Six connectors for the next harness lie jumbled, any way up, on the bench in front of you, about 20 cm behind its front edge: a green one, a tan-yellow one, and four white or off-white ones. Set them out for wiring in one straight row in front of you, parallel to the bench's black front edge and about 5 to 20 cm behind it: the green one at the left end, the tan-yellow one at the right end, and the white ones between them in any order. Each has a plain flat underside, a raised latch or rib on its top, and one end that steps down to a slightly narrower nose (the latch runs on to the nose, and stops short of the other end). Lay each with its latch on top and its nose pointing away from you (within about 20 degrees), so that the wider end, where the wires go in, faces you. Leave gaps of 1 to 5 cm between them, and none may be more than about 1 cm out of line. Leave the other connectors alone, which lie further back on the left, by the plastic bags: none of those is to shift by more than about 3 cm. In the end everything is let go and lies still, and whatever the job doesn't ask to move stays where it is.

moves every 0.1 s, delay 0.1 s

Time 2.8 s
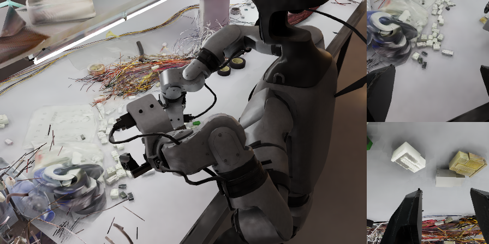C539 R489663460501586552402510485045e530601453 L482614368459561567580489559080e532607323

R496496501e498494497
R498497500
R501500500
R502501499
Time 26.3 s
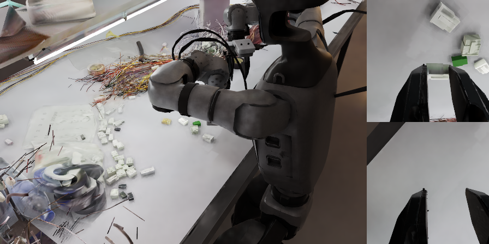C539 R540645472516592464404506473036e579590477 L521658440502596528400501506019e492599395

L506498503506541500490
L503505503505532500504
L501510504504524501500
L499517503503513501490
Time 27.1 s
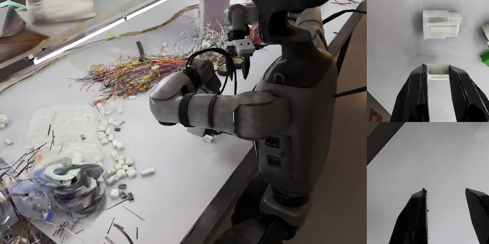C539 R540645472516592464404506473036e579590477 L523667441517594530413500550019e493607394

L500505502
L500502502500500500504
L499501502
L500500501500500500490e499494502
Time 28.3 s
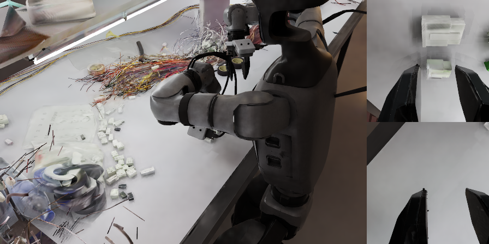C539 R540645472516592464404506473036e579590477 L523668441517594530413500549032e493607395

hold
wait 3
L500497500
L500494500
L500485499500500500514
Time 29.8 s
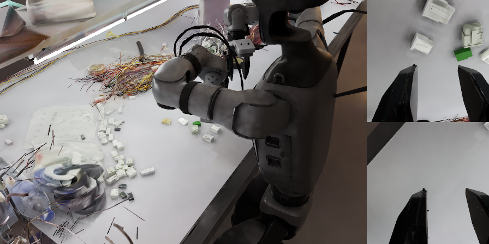C539 R540645472516592464404506473036e579590477 L518659441497598520400499492037e494599399

L486503496483443494500
L485502497485443492500
L486502498487443490500
L486502498489443488500
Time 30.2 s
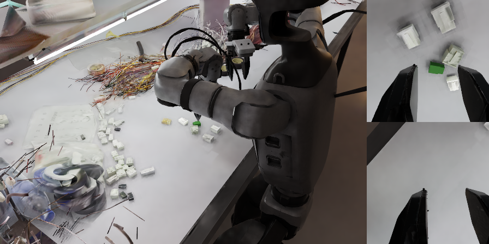C539 R540645472516592464404506473036e579590477 L515659440498600500427499432037e495599399

L485502498490443487500
L486502499493445486500
L487503500495446485500
L489507500497456488500
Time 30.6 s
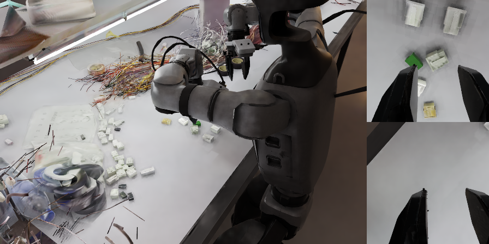C539 R540645472516592464404506473036e579590477 L510660439518598495491497400037e493603396

L492510501499465491500
L497509501500481495500
L498507500501490497500
L500503500501497499500
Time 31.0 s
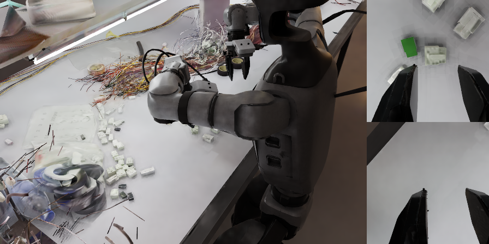C539 R540645472516592464404506473036e579590477 L509662440524597499514496401037e492605393

hold
hold
hold
hold
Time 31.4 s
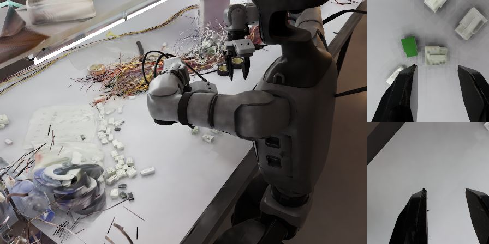C539 R540645472516592464404506473036e579590477 L509663440525597500515496401037e492605393

L500502500
L500504500
L500505500
L500507501
L499508501
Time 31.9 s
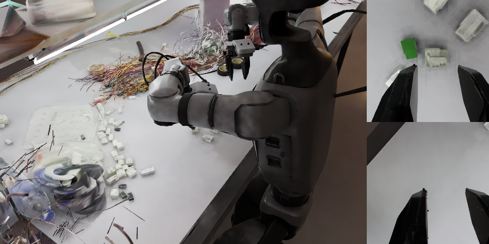C539 R540645472516592464404506473036e579590477 L510664440526597500515496401037e492606393

L499507500
L498507499
L499507499
L499508499
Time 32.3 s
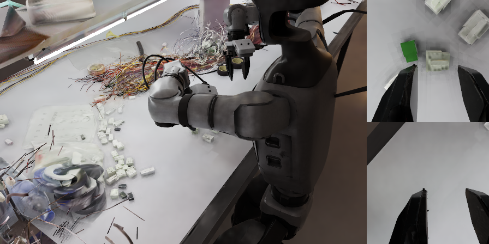C539 R540645472516592464404506473036e579590477 L510666440526596501515496401037e492607393

L498507499
L498506499
L498506499
L499506499
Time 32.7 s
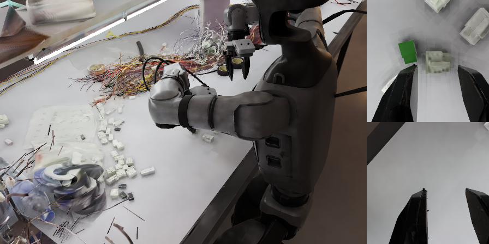C539 R540645472516592464404506473036e579590477 L510667440526597501515497401037e492608393

L499506499
L499505499
L499504500
L499503499
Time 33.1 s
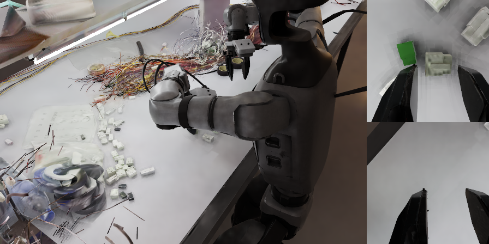C539 R540645472516592464404506473036e579590477 L510668440526597501515497401037e493608393

L499502499
L498502499499500501478e500496501
L498502499499500501478
L499501499499500500488
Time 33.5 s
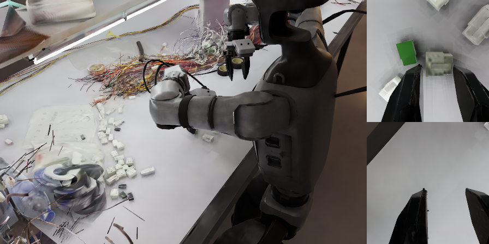C539 R540645472516592464404506473036e579590477 L510669440525597500515496401023e493608393

L500500500500500500493
L500500500500500500493
L500500500500500500493
hold
hold
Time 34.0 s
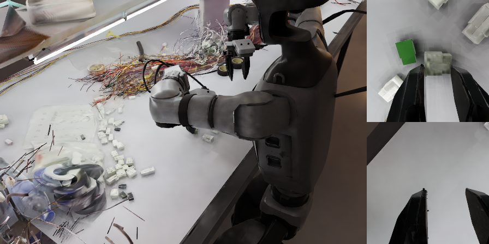C539 R540645472516592464404506473036e579590477 L510669440525597500515496401023e493608394

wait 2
L500497500
L500494500
L500483500
L500472500
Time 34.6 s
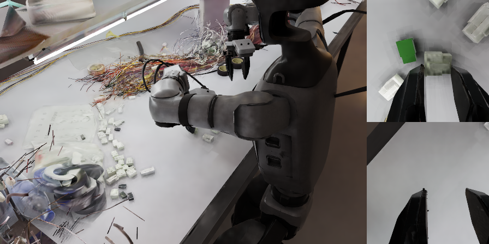C539 R540645472516592464404506473036e579590477 L509667439525597500515496401023e492606393

L501471500501503500490
L503477500501505500490
L504487497500516503504
L504492495501526506500
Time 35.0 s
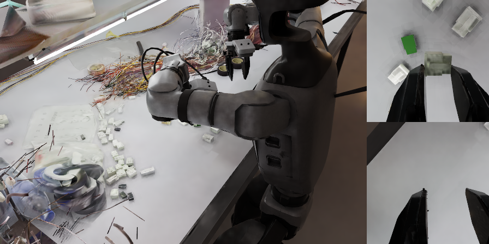C539 R540645472516592464404506473036e579590477 L509660439524597498509496401023e491602393

L503496492502539509490
L503499489503546511490
L504500487504551510490
L503500486504551508504
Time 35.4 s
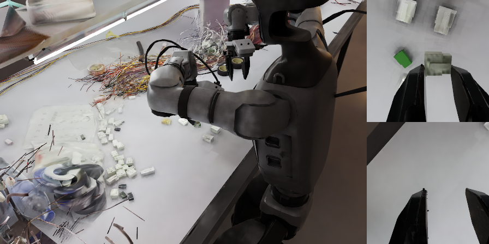C539 R540645472516592464404506473036e579590477 L510659435511599493461498408023e492600394

L504499486503552505500
L503499487502552503490e503492507
L503499487500552501490
L502500486498552500504
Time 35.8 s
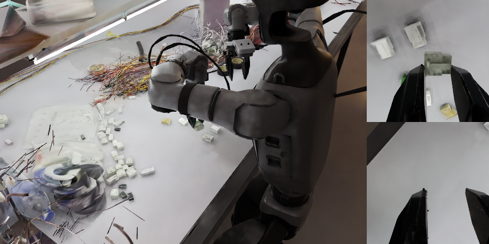C539 R540645472516592464404506473036e579590477 L511659431502600492415498448023e493599396

L502501485495551499500
L501500486493551499490
L501499487491550500490
L500499487490549502490
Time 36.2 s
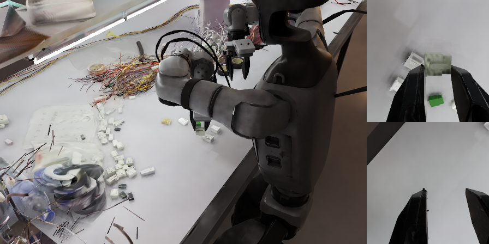C539 R540645472516592464404506473036e579590477 L513659426499599486400500508023e497597402

L496503488491540505504
L490509488493532508500
L495518491495519504490
L495522496498510503490
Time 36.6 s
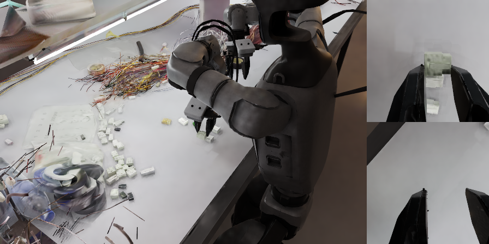C539 R540645472516592464404506473036e579590477 L512661423488597481412498547023e502594408

L496523499499504502490e504506504
L496520500500501501504e504500504
L497514501
L498510499500500501490
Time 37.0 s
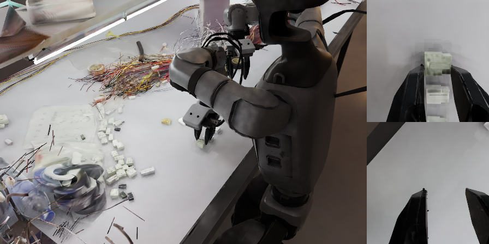C539 R540645472516592464404506473036e579590477 L512667423487597480413498550023e503595409

L498505500
L498504499500500501504e504492503
L498503499e504492502
L499503499500500500490
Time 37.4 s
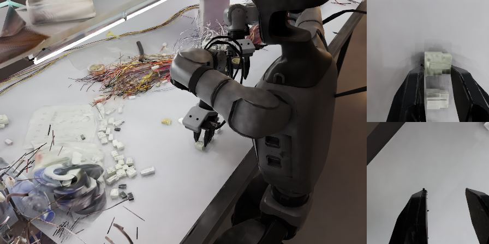C539 R540645472516592464404506473036e579590477 L511668424485597481414497550023e504594409

L501503498499500499514
L499502499499500500511
L499501499499500500507
L498501499
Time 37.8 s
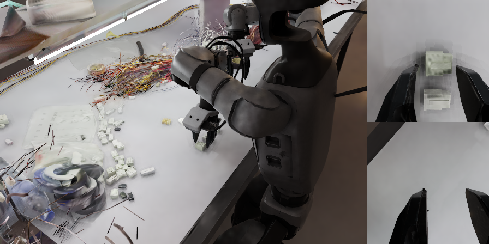C539 R540645472516592464404506473036e579590477 L512669423487597480414498550033e505594409

hold
hold
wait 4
L500497500
L500494500
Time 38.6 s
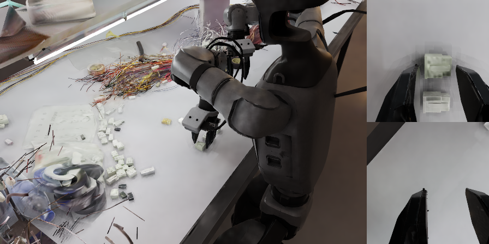C539 R540645472516592464404506473036e579590477 L511669423486597480413498550033e505592409

L500479499
L500465499500499500500e504465495
L497452489499491499500e502454487
L493449480499483499500
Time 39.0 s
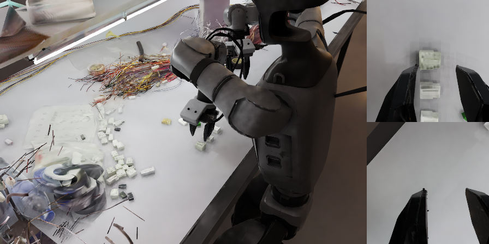C539 R540645472516592464404506473036e579590477 L509658423484597481412495547033e504585406

R497501498502499501500e497492499 L486459466497471498500
R494503496505499501500e497490499 L481469458496464498500
R484511486516498502500 L477484452496458498500
R474520476526497503500 L474493451496456499500
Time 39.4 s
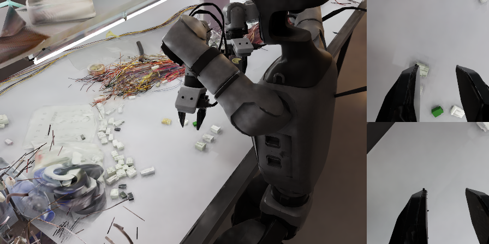C539 R536645470513595470404505473036e575588477 L502645410495597476400497508033e501573395

R456525465541494509500 L474500452496455499500
R444529460549494512500 L472501452496454499500
R442530461550494516500 L471501453497454499500
R446528470547498519500 L470500455498454499500
